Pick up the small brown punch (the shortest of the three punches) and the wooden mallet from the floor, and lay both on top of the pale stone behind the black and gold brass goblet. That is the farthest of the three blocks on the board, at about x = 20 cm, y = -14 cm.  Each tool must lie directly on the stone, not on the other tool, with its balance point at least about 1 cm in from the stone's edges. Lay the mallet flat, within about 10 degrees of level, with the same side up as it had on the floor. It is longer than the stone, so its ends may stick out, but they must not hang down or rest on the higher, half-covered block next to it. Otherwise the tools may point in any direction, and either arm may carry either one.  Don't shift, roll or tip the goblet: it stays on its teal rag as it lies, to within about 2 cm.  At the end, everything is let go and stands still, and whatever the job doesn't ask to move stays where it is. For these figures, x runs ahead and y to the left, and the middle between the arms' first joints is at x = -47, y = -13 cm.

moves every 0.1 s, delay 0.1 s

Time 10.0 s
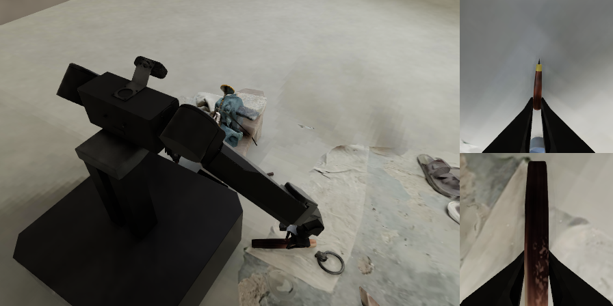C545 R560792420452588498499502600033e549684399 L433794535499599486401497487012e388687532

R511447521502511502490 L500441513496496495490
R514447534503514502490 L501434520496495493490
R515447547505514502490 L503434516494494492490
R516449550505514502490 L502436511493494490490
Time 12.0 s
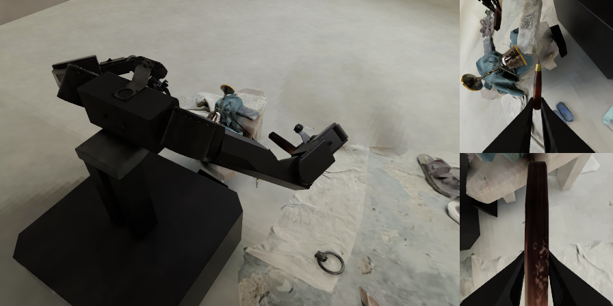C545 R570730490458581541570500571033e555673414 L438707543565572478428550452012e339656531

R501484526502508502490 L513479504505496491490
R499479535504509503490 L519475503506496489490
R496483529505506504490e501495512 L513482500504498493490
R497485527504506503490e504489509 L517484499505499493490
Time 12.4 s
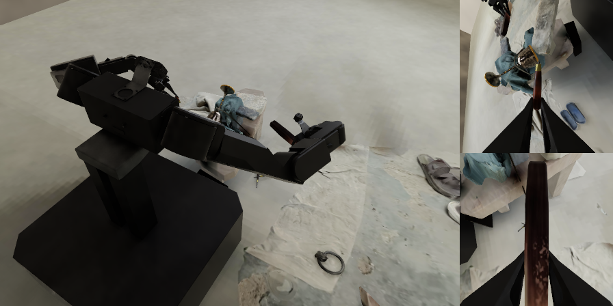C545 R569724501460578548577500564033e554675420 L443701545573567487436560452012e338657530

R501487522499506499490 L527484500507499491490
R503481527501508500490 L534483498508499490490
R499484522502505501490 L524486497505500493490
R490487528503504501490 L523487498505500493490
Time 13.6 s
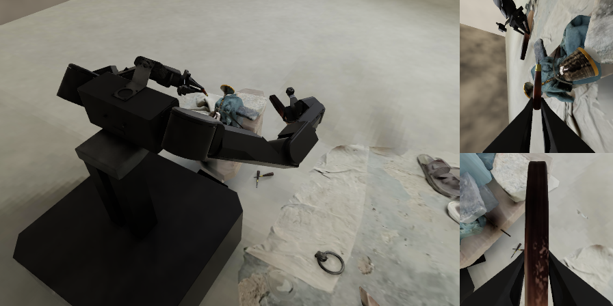C545 R562715531473579555591502542033e550674435 L473691547588546511459586469012e355672534

R482487529501505499490 L524493500508497496490
R476488534502504499490 L533492495508498494490
R475487529503500499490 L525494495505500496490
R477487526502501499490 L521494498506499497490
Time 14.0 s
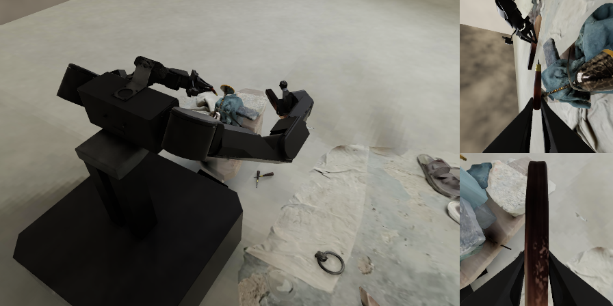C545 R556714542478580556594502535033e546676442 L483689546591538518466591477012e363676534

R482489527500504499490 L522493505509496497490
R476489532500504499490 L532489501509496495490
R476490527 L524490498506498496490
R478493525501502500490 L521492500506498497490
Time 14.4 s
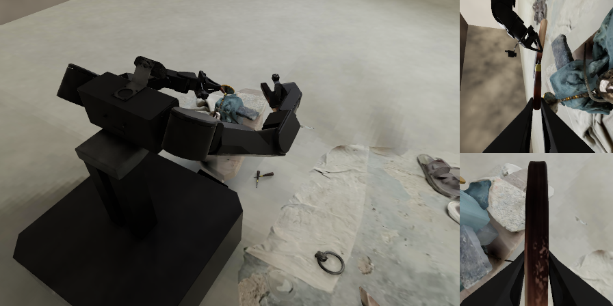C545 R548712552482581556596501530033e542676450 L492687546591532526471595486012e372680535

R486497522499505499490 L520492506509496498490
R485496522499504500490 L525491502507497497490
R480493523500502500490 L522491499506499497490
R487494516 L513494502504499498490
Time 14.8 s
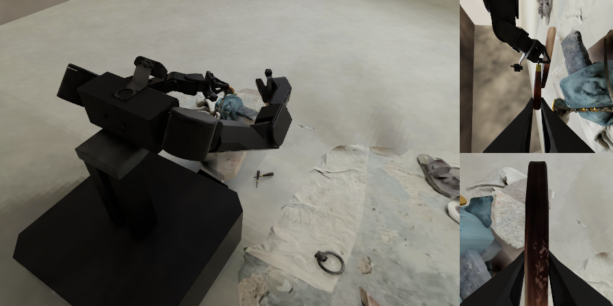C545 R542711560486582555597500524033e537675457 L500686547591525533475597494012e380682535

R493496511500502500490 L509495504504498499490
R497498509 L510494504504498499490
R493497510500501500490 L511493501503499499490
R492495511 L509493501503499499490
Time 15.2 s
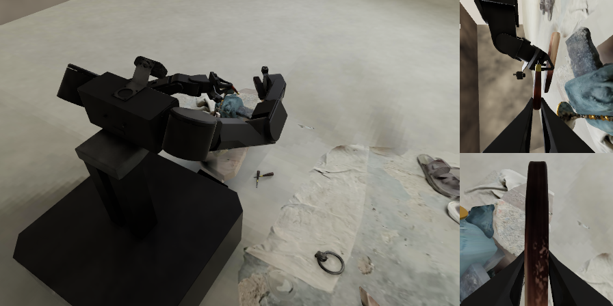C545 R540712564488583554598500522033e535674461 L503685547590523536476597498012e384683535

R493494510501501500490 L507493502503499499490
R495495508 L507494503503499499490
R495496508500501501490 L507494502503499499490
R495496508 L507494502503499499490
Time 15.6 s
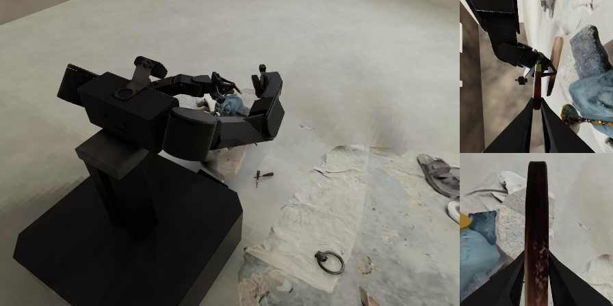C545 R537711567488583554598500521033e533673464 L506685547590521539477597501012e386683535

R496495506 L505494502
R498496503 L503494502
R500497502 L501494502
R500497502 L501494502
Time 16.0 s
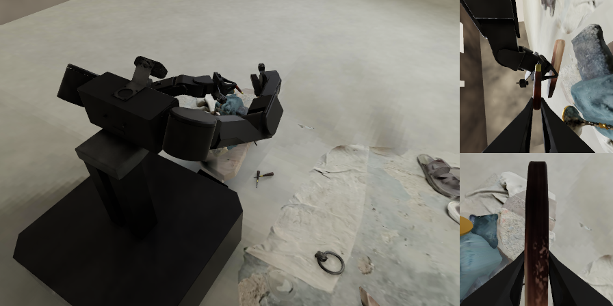C545 R536711568488583554598501520033e532672465 L507685547590520539477597502012e388683534

R500497502 L501494502
R500496502 L501494502
R499496502 L501494502
R499495502 L501496501
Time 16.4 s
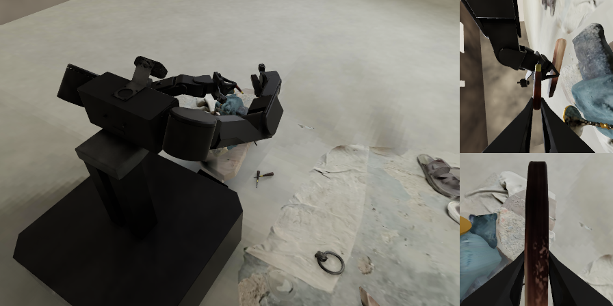C545 R536711568488583554598501520033e532672465 L507684547590520539478597502012e388683535

R499495502
R499495502
R499496502
R499496502
R499496502
R499495502
R499495502
R499496502
R500496502
R499496502
R499496502
R499496502
R500496502
R500496502
R499496502
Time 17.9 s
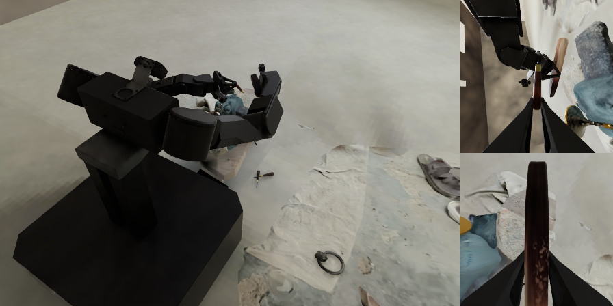C545 R536711568488583554598501520033e532672465 L507683548590519540478597503012e388682535

R499497501
R499497501
R499498501
R495505505
R492511509
R491512507
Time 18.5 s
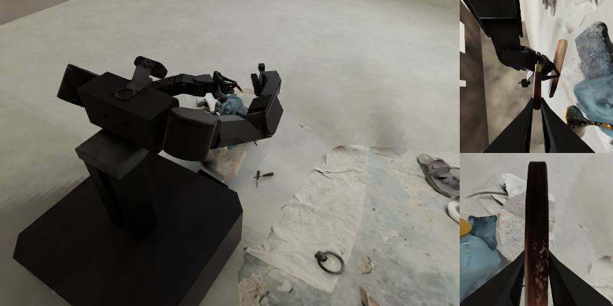C545 R536712570489582555598500520033e532671466 L507683548590519540478597503012e388682535

R494512504
R499510502
R500510501
R498509502
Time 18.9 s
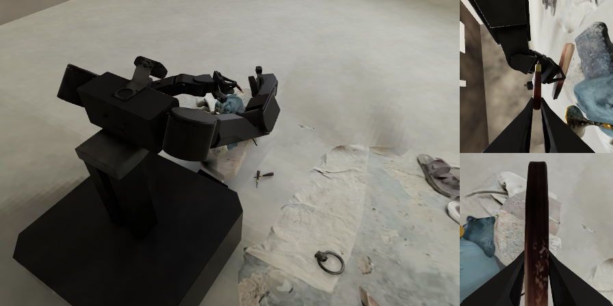C545 R534716571488583555598501520033e529671468 L507683548590519540478597503012e388682535

R498506502
R499505501
R500505501
R500507500
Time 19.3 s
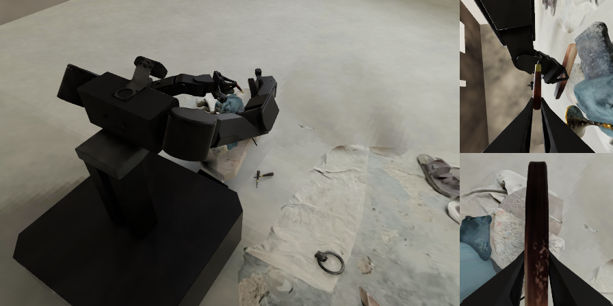C545 R533719572488583555598501520033e529671469 L507683548590519540478597503012e388682535

R499505501
R499502500
hold
hold
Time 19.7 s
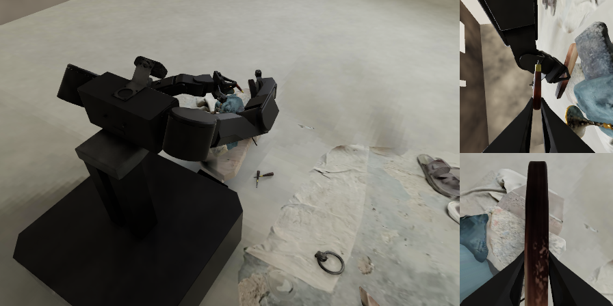C545 R534721572488583555598501520033e528670470 L507683548590519540478597503012e388682535

hold
R499500500500501500524
R499500500500501500524
R498501500500500500522
R498502500500499500506
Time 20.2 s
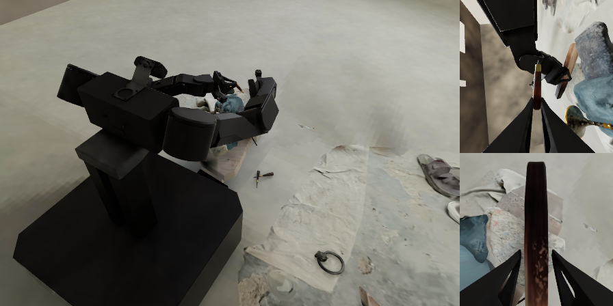C545 R534721572489583555598500519051e528670470 L507683548590519540478597503012e388682535

R499502499
hold
hold
R501489496
R502476493
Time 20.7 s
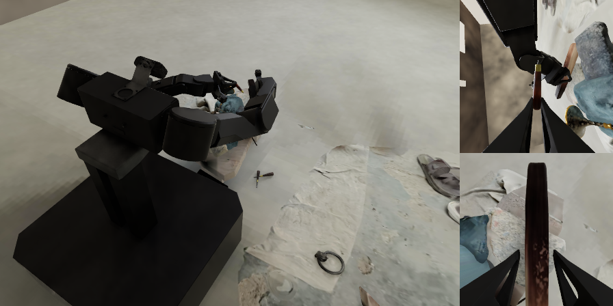C545 R533720572489584554598500519055e529671469 L507683548590519540478597503012e388682535

R501458488504498501500
R505454478503497501500
R507459466503495500500
R501460463504491501500
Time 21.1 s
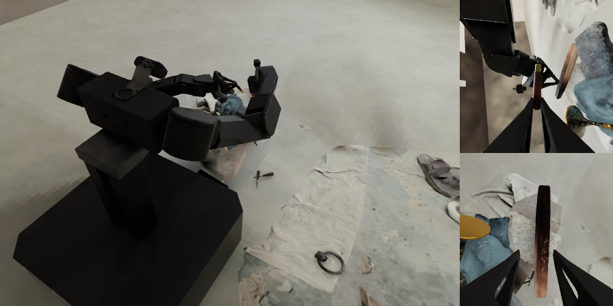C545 R531706569487584553597501523055e531673466 L507683548590519540478597503012e388682535

R495461461505488501500
R497464459505488500500
R496465457504488500496
R494467456503488501500e527495467
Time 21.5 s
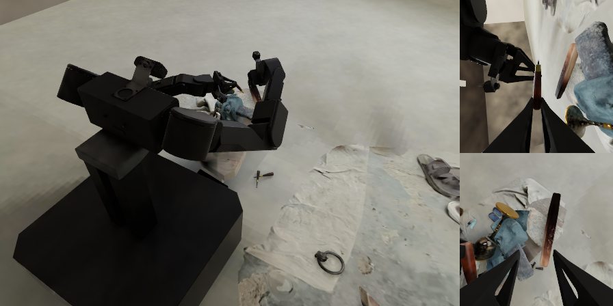C545 R528687553475581553591501541055e538676455 L507683548590519540478597503012e388682535

R488476464503491500500e525492470
R491489471501495495500
R483491480502495499500
R482495483501495500500e512493486
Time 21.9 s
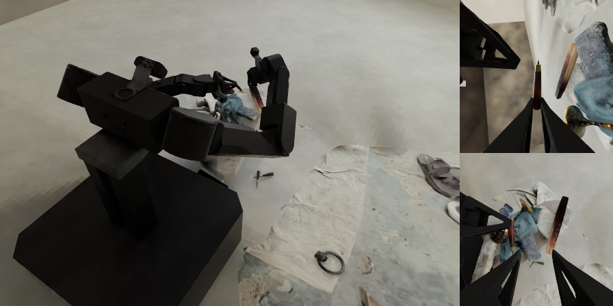C545 R524677542469579553587500550052e545674446 L507683548590519540478597503012e388682535

R490503487e515488485
R498507488498499497500
R498498493
R491496495e510488493
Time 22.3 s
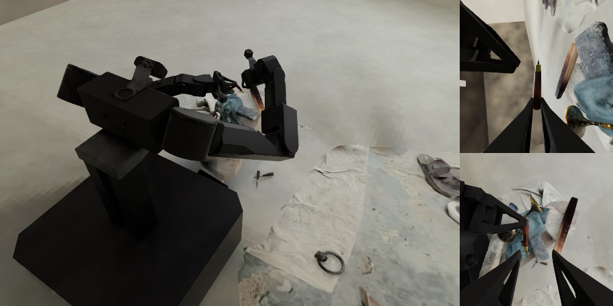C545 R519678538467579552585501553052e547672443 L507683548590519540478597503012e388682535

R491500495e512484492
R498502493
R498500494
R495500495e509486494
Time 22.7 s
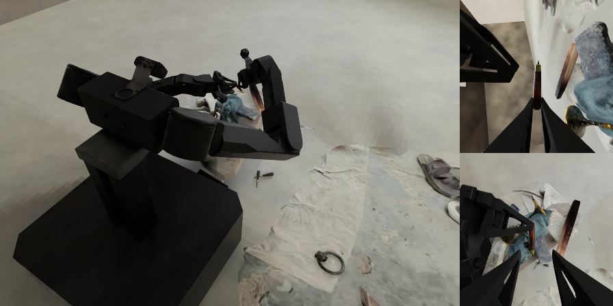C545 R515677538467579552585500553052e550669443 L507683548590519540478597503012e388682535

R495501495e512481493
R503501493
R505499495
R502500496
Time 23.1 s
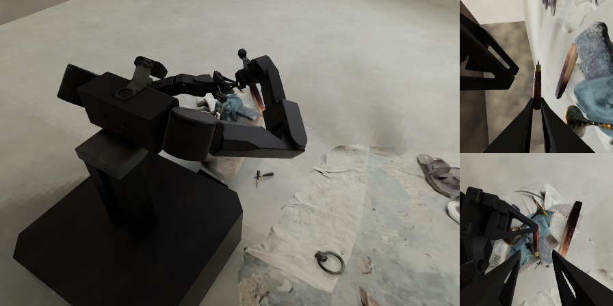C545 R513677538467578552584500554052e552665442 L507683548590519540478597503012e388682535

R502500496
R502500496
R503500496
R503500497
R503501497
R503501497
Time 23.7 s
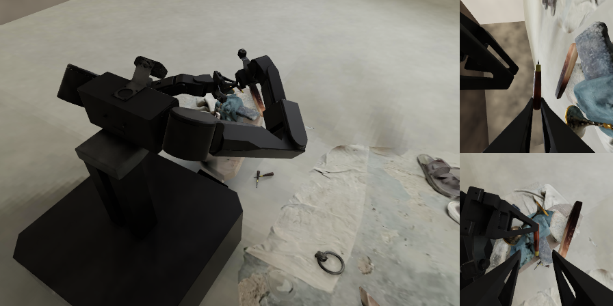C545 R513677538467578552584500554052e552665442 L507683548590519540478597503012e388682535

R503501498
R503501497
R503501498
R503500498
R503500498
R503501497
R503500498
R503501497
R503501497
R503501498
R503501498
R503500497
R503501497
R503500498
R503501497
R503500498
R500506502501499501486
R497511505501498501485
R498514504500499501492
R501516504499500501494e502495500
R498517504499500501494e502495501
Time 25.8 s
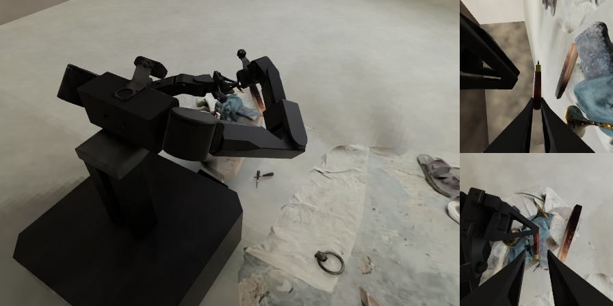C545 R512678539465577554583498556036e552664442 L507683548590519540478597503012e388682535

R501517502
R505508504
R505506504499501501500
R504508503
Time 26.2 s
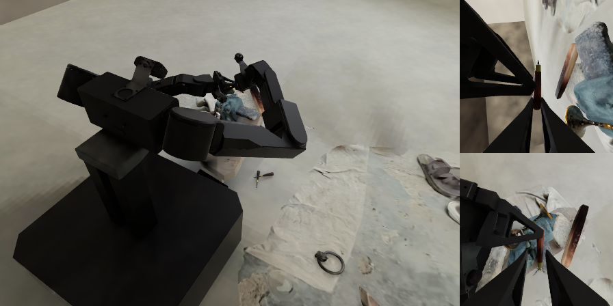C545 R510683540463576553582499557030e552664442 L507683548590519540478597503012e388682535

R504510503
R501510503
R501509502
R500508501
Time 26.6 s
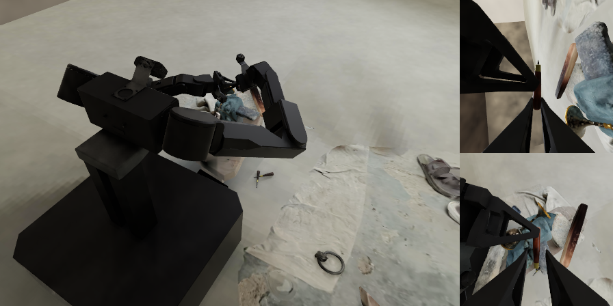C545 R511684541464576554583500556030e552664443 L507683548590519540478597503012e388682535

R499507501
R499507501
R499506501
R500506501
R500506501
R500506500
R500505500
R500505500
R500505500
R500505500
R500505500
R499505500
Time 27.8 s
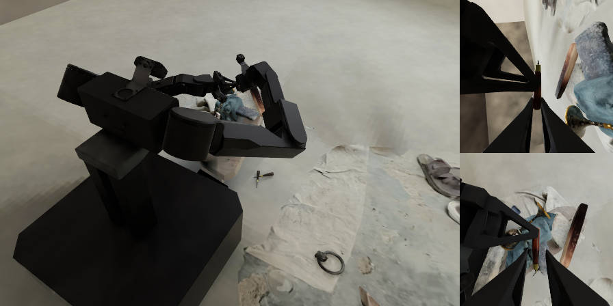C545 R511684541464576553583500556030e552664443 L507683548590519540478597503012e388682535

R499504499
R499504499
R500504499
R500503499
R500504499
R500504499
R500503499
R499503499
R499503499
R499503499
R499503499
R499505498
R499506498
R499504499
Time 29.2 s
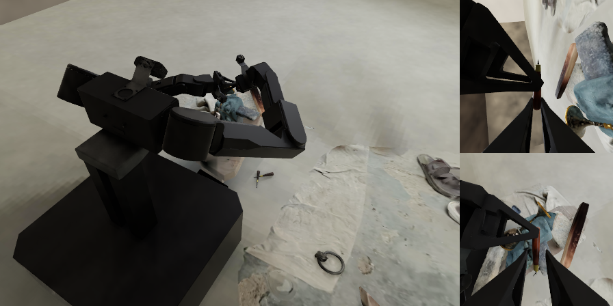C545 R511685541464577553583500556030e551664443 L507683548590519540478597503012e388682535

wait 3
R500499500
R501497500
R501497500
R500497501
R500497501
R500497501
R500497501
R501497501
R501497501
R501497501
R501497500
R501498500
R501498500
R501497501
R501497501
R501498501
R501498500
R501498500
R501498500
R501498500
R501498501
R501498500
hold
hold
R500499500501500500471
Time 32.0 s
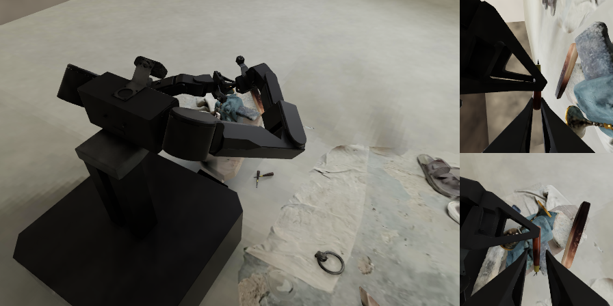C545 R511686541464577553583501556030e551665443 L507683548590519540478597503012e388682535

R500498500501500500471
R500499500500500499484
R500499500500500499494
R500499500500500500494
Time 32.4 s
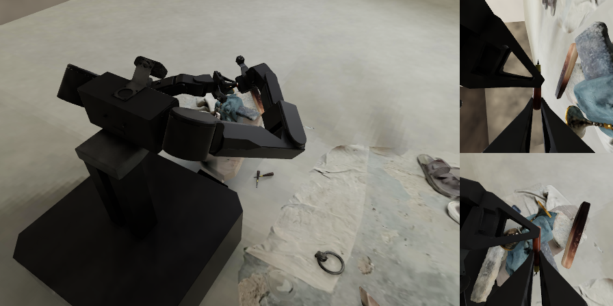C545 R511686541463577553583501556008e551665443 L507683548590519540478597503012e388682535

R500498500500499500494
hold
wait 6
L500500501500500500534
L500500501500500500534
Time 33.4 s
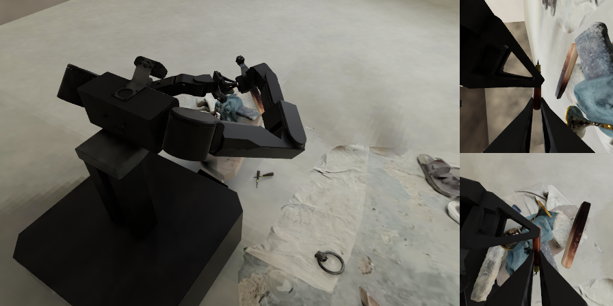C545 R511686541463577553582501557008e551665443 L507683548590519540478597503015e388682535

L500500501500500500528
L500500501500500500508
hold
hold
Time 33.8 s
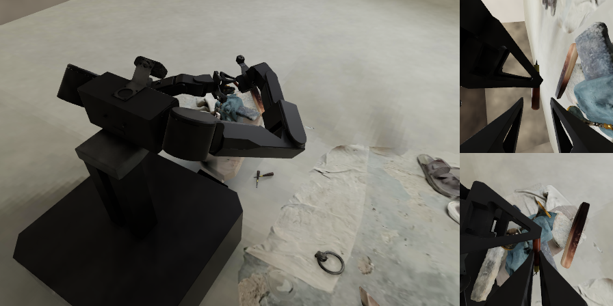C545 R511685541463577553582500557008e551664443 L507683548590519540478597503044e387683535

hold
L493498498
L487497495
R505504510499504499494 L478496490
R510507520498508498494 L470495490
R513509530497510497494 L468498492
R513509534497510498494 L472496492
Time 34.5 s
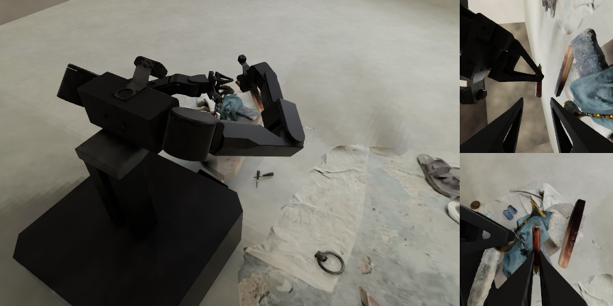C545 R513687546468578554586500551008e550664446 L501682544590519539478597503044e383683535

R514509530497510498494 L477496493
R514513529496510498494 L475497495500499500505
R514516530496510498494 L473499497500499501505
R512515528496509498494 L475499498
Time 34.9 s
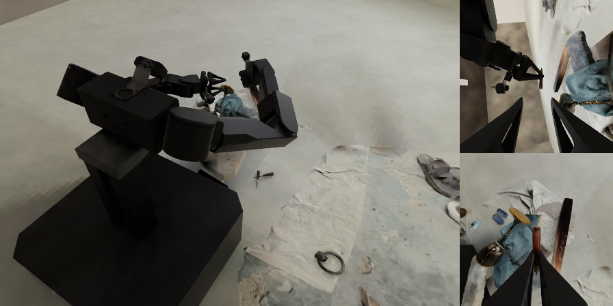C545 R518691557477581554592501539008e545662455 L494680541590519539478598503047e376682534

R508519526497508498494 L474499500500500500508
R508525526497509498494 L473500500500499500508
R505526522496508499494 L474502501500499501505
R502529519497506499494 L479501500499500500505
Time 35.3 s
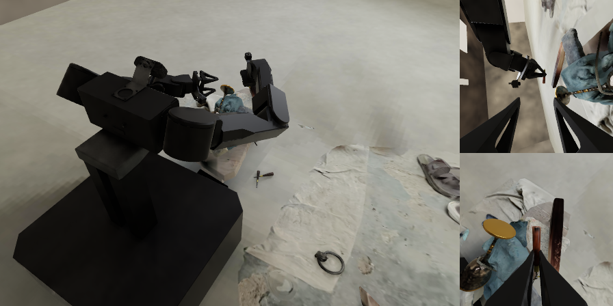C545 R521698568484583554596501528008e539661464 L486680541590519540478597503055e368681533

R503529517499505499494 L481499501500500500505
R503530514498505499494 L482501502
R503529507498503499494 L487501502
R502525502 L492501501
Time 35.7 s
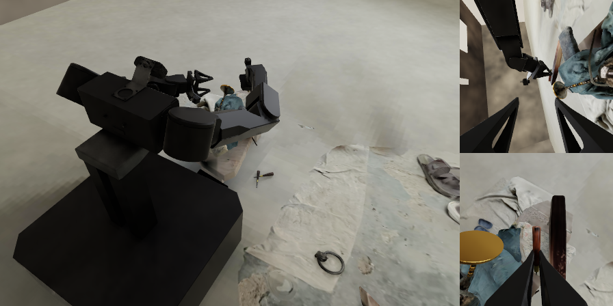C545 R521708575487583554598501522008e533661471 L481680541590519539478597503059e362680532

R503522499 L494501500
R502518497 L494501500
R499517497 L495501501
R496517498 L496500501
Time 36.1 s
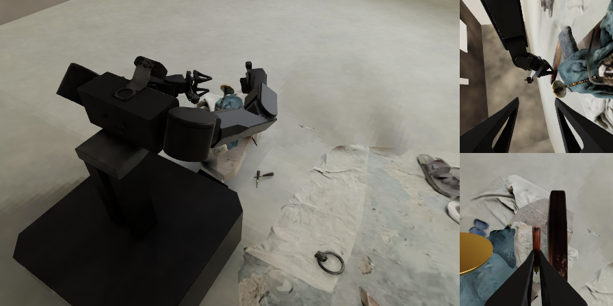C545 R522712576488583554598500521008e531661472 L480680541590519539478597503059e361680532

R497520497 L496500501
R497519496 L498501500
R497519495 L499501500
R498520495
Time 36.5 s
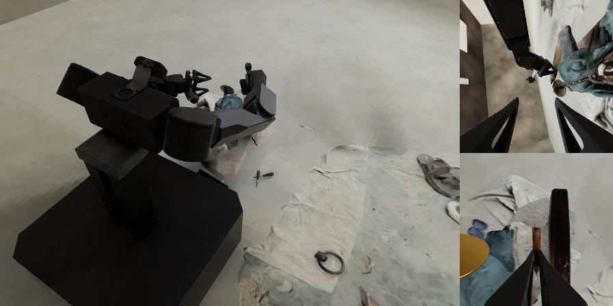C545 R522715576488583555598500521008e530661473 L479680541590519540478597503059e360680531

R497520495
R496517495
R496514495
R497511496
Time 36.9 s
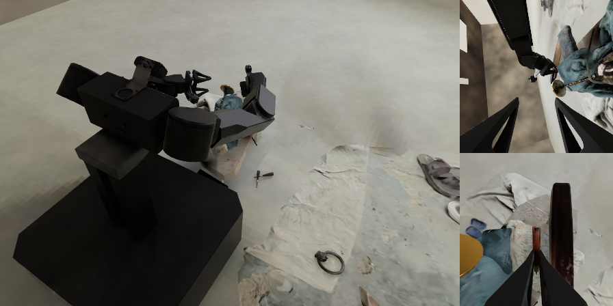C545 R522717576488583554598500521008e529662474 L479680541590519540478597503059e360680531

R497511496
R497511496
R496511496
R496510496
R496509497
R497506498
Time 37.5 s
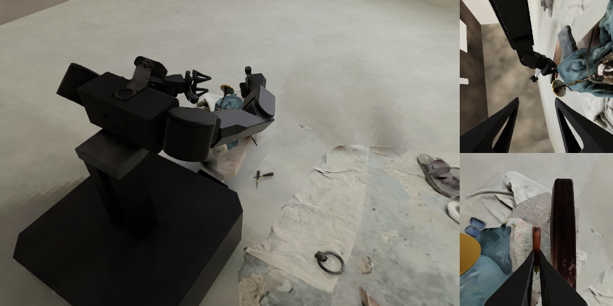C545 R522719575488583554598500521008e529662473 L479680541590519540478597503059e360680531

R498506498
R498506498
R498506498
R498506498
R498505498
R498505498
R498505498
R498505498
R498505498
R498505498
R498504498
R499502499
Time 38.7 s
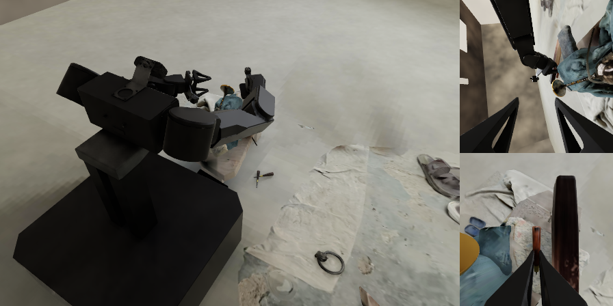C545 R522720575488584553598500521008e528663473 L479680541590519540478597503059e360680531

hold
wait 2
R500499501500500500514
R499499501500500500514
R500499500500500500512
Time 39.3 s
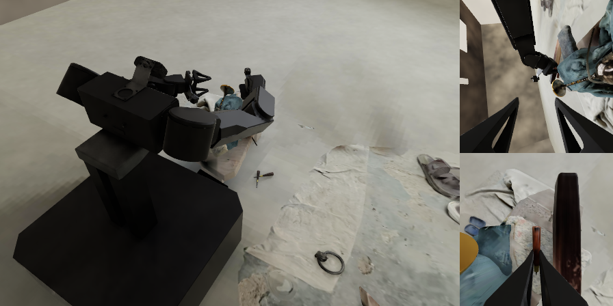C545 R522720575488584553598500521013e528663473 L479680541590519540478597503059e360680531

hold
hold
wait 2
R502487500
R503475500
